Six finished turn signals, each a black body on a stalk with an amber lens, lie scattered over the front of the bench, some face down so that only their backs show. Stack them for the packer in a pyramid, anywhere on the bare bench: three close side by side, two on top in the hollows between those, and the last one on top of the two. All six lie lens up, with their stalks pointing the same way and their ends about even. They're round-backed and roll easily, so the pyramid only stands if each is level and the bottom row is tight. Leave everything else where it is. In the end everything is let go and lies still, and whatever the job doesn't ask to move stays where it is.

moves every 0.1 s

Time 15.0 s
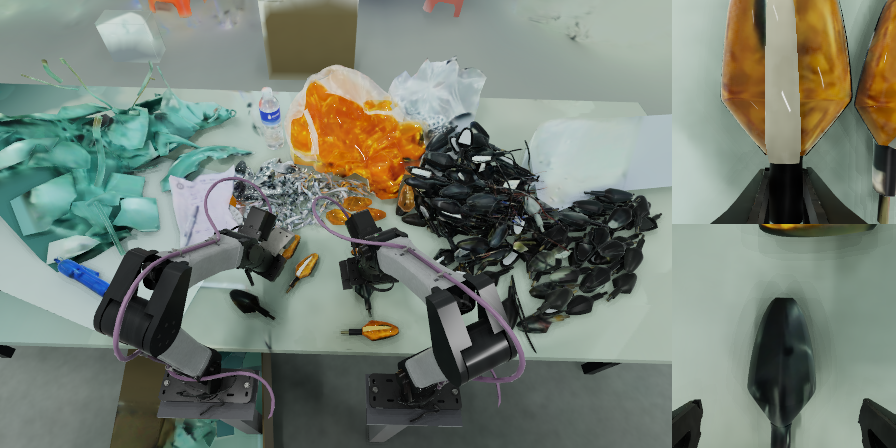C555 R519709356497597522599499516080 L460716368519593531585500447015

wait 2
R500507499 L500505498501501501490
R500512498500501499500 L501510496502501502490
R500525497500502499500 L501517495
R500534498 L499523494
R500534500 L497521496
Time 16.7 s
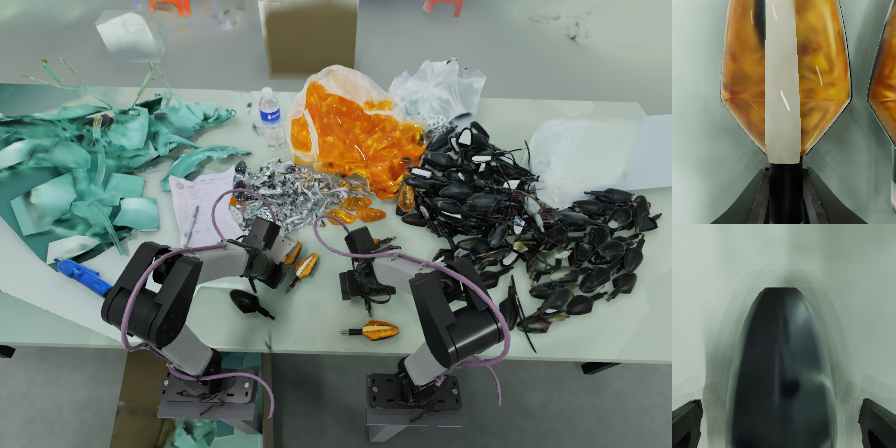C555 R519722355497597523599500514080 L461723366518593532584502446015

hold
hold
hold
hold
R500500500500500500460 L502500499
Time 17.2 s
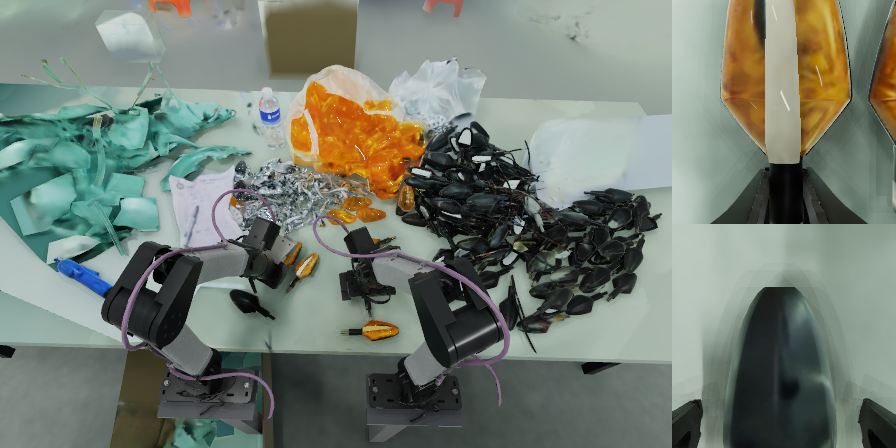C555 R519722355498597523599499513071 L461723366518593532584503446015

R500500500499500500460 L503501498
R500500500499500500460 L504501497
R500500500499500500460 L504501497
R500492500499500500460 L502500498
R500485500500500500460
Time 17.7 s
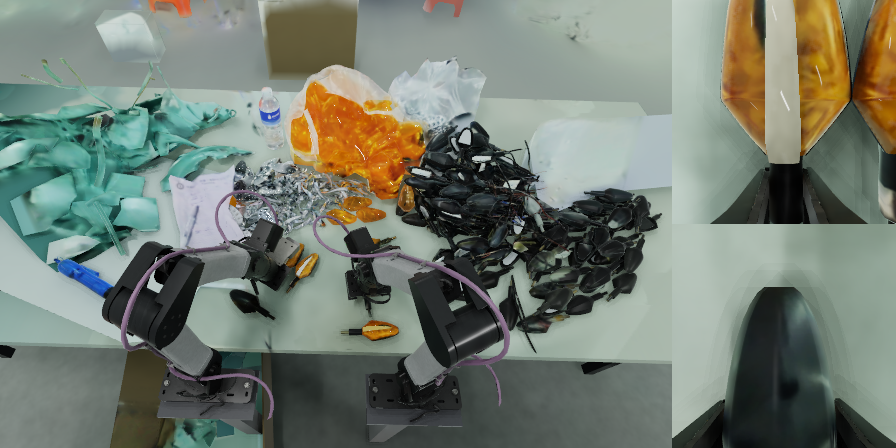C555 R520722355498598522599499513051 L462723366518593532584503445015

R498475503501503503490
R495465509503506507490
R489457521506515519490
R483456528508522529490
R479459534508527539490 L500500500500500499515
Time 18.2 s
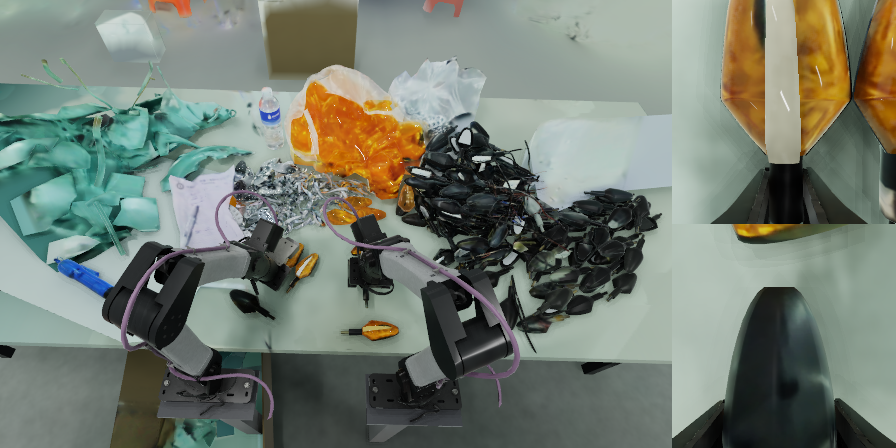C555 R518713359488596525599513498051 L462723365518593532584502446015

R473460539509528546490 L500500500500500499515
R467457547510525551490 L500491500500500499513
R464454551511523555490 L499484498
R462454553510517557490 L499475497500498498500
R461456553508511559490 L500467499500496496500
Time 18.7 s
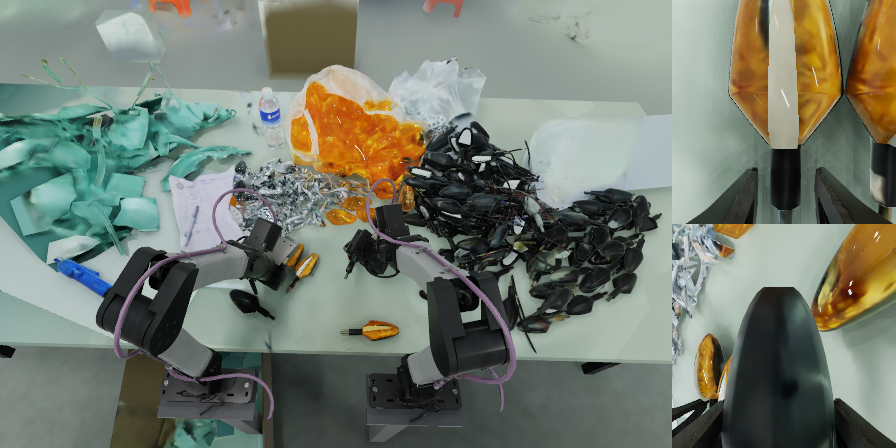C555 R510704374450576542570564468051 L462720365518593533585502447028

R460455555506502559490 L503465505500487485507
R460449556507496559490 L505466508500479475507
R463444552508489552490 L507469511499472464500
R467437550510484546490 L512470512498469457500
R475437538513484534490 L516472514496470451500
